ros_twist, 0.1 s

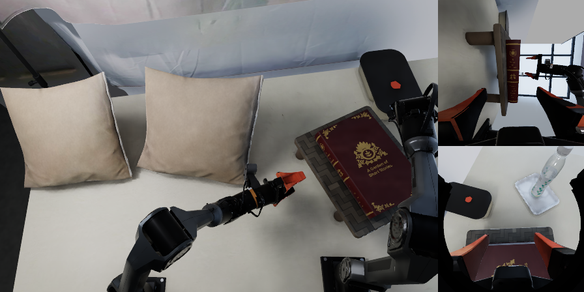R 324 -496 221, 15 -49 -86, -95 -32 2, 100. L 250 -175 137, 29 -95 -12, 4 -11 99, 100. Camera 3 6 965, 42 2 -91, -9 -99 -7

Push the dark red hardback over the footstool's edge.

right_twist: {linear: {x: -0.001, y: -0.005, z: -0.027}, angular: {x: 0.12, y: 0.05, z: -0.01}}
right_gripper: {position: 0.100}
left_twist: {linear: {x: 0.001, y: -0.007, z: -0.001}, angular: {x: 0.00, y: 0.00, z: 0.00}}
left_gripper: {position: 0.100}
